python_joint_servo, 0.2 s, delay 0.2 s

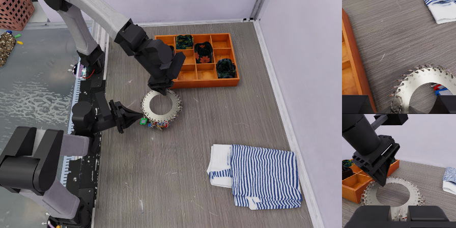R joints 80 101 29 62 59 7, 204 20 79, 93 34 -9, 35 -94 5, 1. L joints -33 87 58 -26 -5 -7, 301 121 83, 53 -24 -81, -41 -91 0, 28. Camera 291 -361 832, 3 45 -89, 100 -7 0
right.servo_j([1.396, 1.764, 0.499, 1.079, 1.034, 0.116])
right.gripper.move(0.001)
left.servo_j([-0.575, 1.513, 1.008, -0.449, -0.090, -0.124])
left.gripper.move(0.028)

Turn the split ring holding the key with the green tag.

right.servo_j([1.395, 1.800, 0.494, 1.135, 1.024, 0.117])
right.gripper.move(0.000)
left.servo_j([-0.523, 1.547, 1.035, -0.493, 0.022, -0.128])
left.gripper.move(0.000)
